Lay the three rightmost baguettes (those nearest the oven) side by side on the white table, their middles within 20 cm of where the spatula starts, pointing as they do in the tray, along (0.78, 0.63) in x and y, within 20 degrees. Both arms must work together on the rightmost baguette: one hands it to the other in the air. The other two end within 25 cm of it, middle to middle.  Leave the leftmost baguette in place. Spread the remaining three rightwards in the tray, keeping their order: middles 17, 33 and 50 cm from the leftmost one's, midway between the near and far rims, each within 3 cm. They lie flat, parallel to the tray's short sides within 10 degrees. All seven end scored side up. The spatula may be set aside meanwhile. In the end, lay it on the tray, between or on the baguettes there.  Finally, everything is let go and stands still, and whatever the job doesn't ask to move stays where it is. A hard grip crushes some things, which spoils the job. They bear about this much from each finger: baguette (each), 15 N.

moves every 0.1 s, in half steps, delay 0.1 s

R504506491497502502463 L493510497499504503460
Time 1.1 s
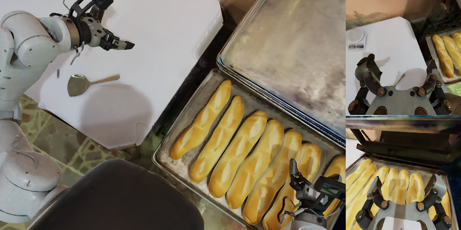C576 R609677257532522592594502467121e539701148 L466645350564560549562499421121e373660289

R510510482493504504463 L485520495497506507460
R519520463485508507476 L470540490494512513460e468486475
R525528449478510511494 L461556486492518517460e461482467
R533536431471512513500 L444576485490522525460
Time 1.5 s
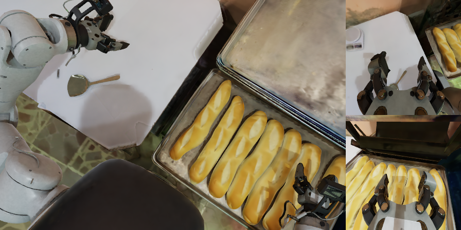C576 R611681252534531589593504463086e540700146 L462651348563565542555501416070e370659286

R540540420467514515500 L436588480489526528472
R546542414467516515500 L434590479488526526487e472498466
R548542413465518516500 L433592478486526527500e468482466
R546544414465518516500 L430594477486526532500
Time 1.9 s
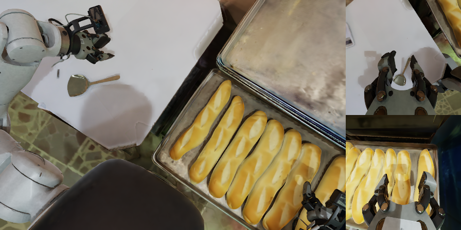C576 R619691235537555575588505453086e545695141 L450668343556579525536504407035e365659280

R544542415465516516500e545440447 L432594476487528529500
R537536426469514514500e544434441 L434590477487528529500
R534532433471510510500 L432590476487526529500e476454487
R521524454482506509500 L441578480490524525500
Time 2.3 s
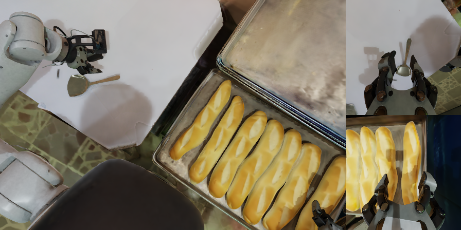C576 R627700217536576554581503442086e553685132 L435690337539592506511502401034e360654276

R516516469489506505500e519456470 L448568480490520522500
R508506486494504501500e516452465 L464548487493514516500
R504504491494500501500 L476532491495508510500e492466502
L488516496497504507500e493468504
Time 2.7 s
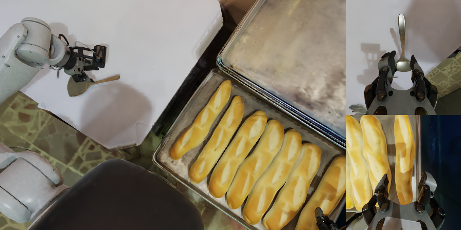C576 R629702214536579550580502440086e556679128 L427699334530595498501497400034e358650275

L492506498
hold
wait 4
R500512504 L503510501
R501522506 L507518503
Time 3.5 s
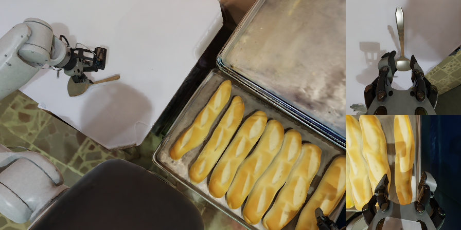C576 R629702213535579550580502440086e557678127 L426701334527596497500497400034e357646275

R502540511 L513532502
R502554515e501484486 L516542504e502466515
R499560510e498484485 L514548501500502500500e503462517
R497558502 L504552500
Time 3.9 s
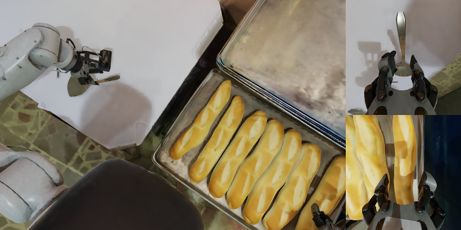C576 R630711216536579550580502440086e556677126 L430709335528596497499497400034e358643277

R498548501 L501548497
R498544501 L499542498
R497536499 L500532500
R496530500 L497524499
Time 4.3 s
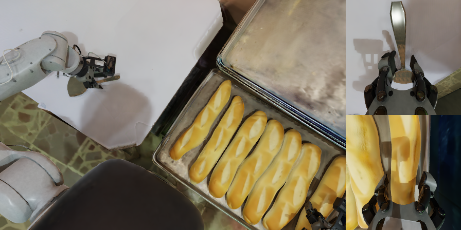C576 R630718216536579549580502440086e556677126 L430717335528596496499497400034e359640279

R497520499 L498516501
R497514499 L500510500
R498506501
R498504501
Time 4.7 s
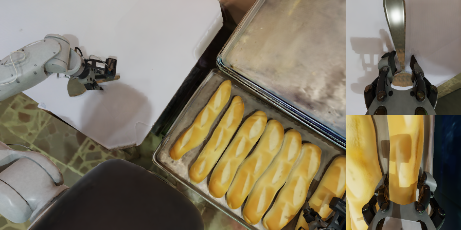C576 R630722216535579549580502440086e555678126 L430720335527596496499496400034e359638280

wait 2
R498502501500500500495 L501500502500500500495
R500502500502500499495 L501500502500500500495
R500500500502500499490 L500500500500500500490
R498500501500500500490 L500500500500500500490
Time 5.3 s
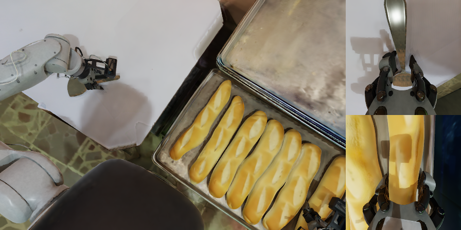C576 R630722216536579550580502440081e555678126 L430720335527596496499497400029e359638280

R498500501500500500490 L500500500500500500490
R500500500500500500490 L500500500500500500490
R500500500500500500490 L500500500500500500490
R500500500500500500490 L500500500500500500491
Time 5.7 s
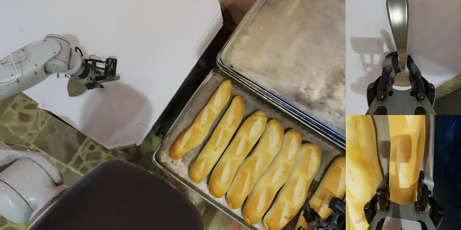C576 R630722216536579550580502440075e554678126 L430720335527596496499497400016e359638280

R500500500500500500495 L500500500500500500492
R500502500500500500495 L500500500500500500495
R500502500500500500495 L500500500500500500495
R500496500500500500505 L498490501500500500505
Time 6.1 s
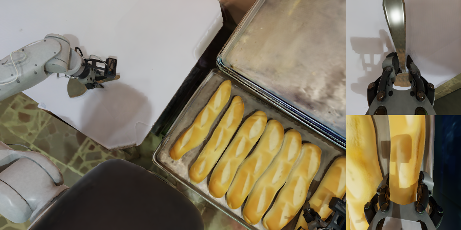C576 R630722216536579550580502440074e554678126 L430720335527596496499497400014e359638280

R500492500 L497482502
R499476498 L492470510502496499500
R501462497 L482462516500494500500
R502442496504500495500 L459470532499480498500
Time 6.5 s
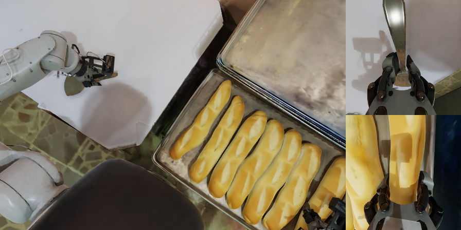C576 R629720216535580549580502440074e554678125 L428715336526596497500497400014e358641279

R498430492506500494500 L437482547501468497500
R497426490506502494500 L421494555499460498500
R498430489506502494500 L414498562500456500500
R500446493504500495500 L408500565500454500500
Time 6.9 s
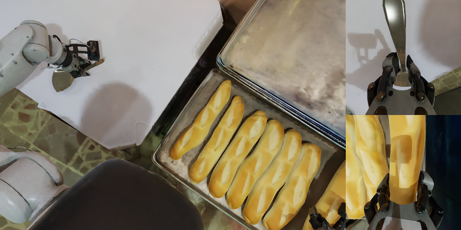C576 R627706214537577552580502440074e554677124 L412712348527596504527497404014e357645275

R501462495e503484489 L410500564500454500500
R501480497e503480486 L410498564500454500500e501480509
R503488498 L412498563500456500500e504472514
R503494501 L407500563500456500500
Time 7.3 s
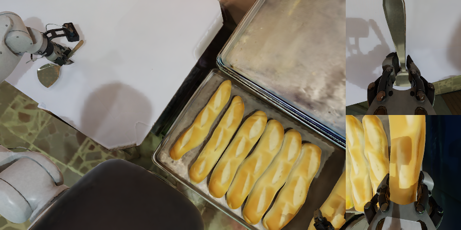C576 R627702213537577552580502440074e554675123 L396712360525596512554496416014e357643276

R504492502 L409502562500456500500
R504492502 L419504556499462503500
R503494501e501484490 L430508547499468503500
R503494501e502482487 L449520528499482503500
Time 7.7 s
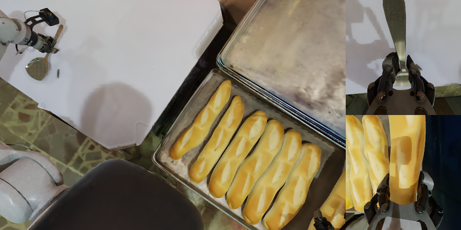C576 R627702213537577552580502440074e554675123 L380713372522596519576496435014e360636282

L462532514498492504500
L477532505
L481528500497500507500
L492520498
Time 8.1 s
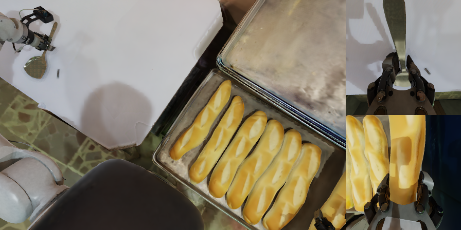C576 R627702213538576552580502440074e554673122 L374717376520596520580496440014e365628288

L496512498
L499504498
Re500490493
Re499490494
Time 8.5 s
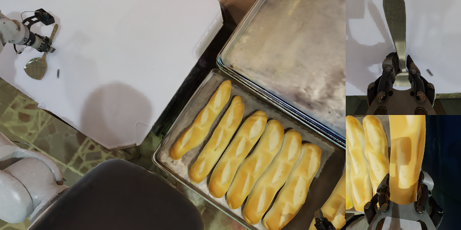C576 R628701213538576552580502440074e555673121 L373720376519596520580497440014e366627290

hold
hold
hold
R491500505502498499500 L500500500500500500540
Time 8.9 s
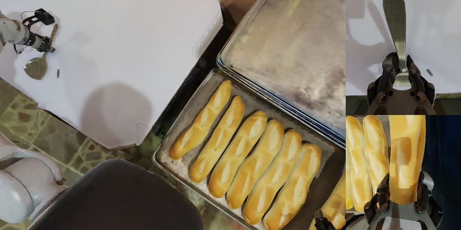C576 R628701213538576552580502440074e555672121 L373719376519596519580497440014e366627290

R482498509500494500500 L500500500500500500540
R462498518500488500500 L499490498500500500540
R447496525500484500500 L498482497500500500540
R426496536498478501500 L498464497501498497534
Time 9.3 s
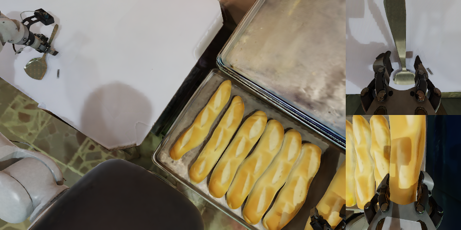C576 R622700216535576555583501445074e554672120 L373718375518597519580497440064e365628288

R413496541497474502500 L500448496502498496520
R404496549498468501500 L514434496504498495507
R400494551498468501500 L529428494503496493500
R400494556498468501500e529470501 L556434492500492496500
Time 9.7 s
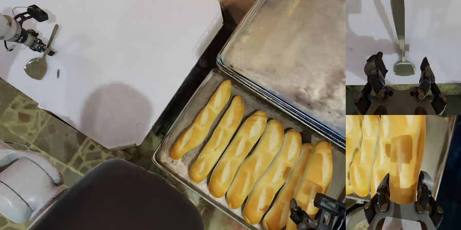C576 R605699225524577560592501461074e555670120 L372709372517597518581497441091e360636282

R403494559498468501500e542462507 L574446488497488499500
R407498563497468499500 L599458482494488501500
R408500568498466501500 L613468478491486501500
R411498573498466501500 L619472477490486503500
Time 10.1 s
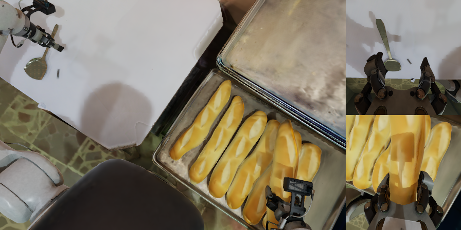C576 R585698238509577563598502483074e563663123 L388699369515598516587494451091e360636282

R416498574499468498500 L618476475490486503500
R416498574498468497500 L617478473489486505500
R417500571496470498500 L615478474488484507500
R425502569496474493500 L615478474488484507500
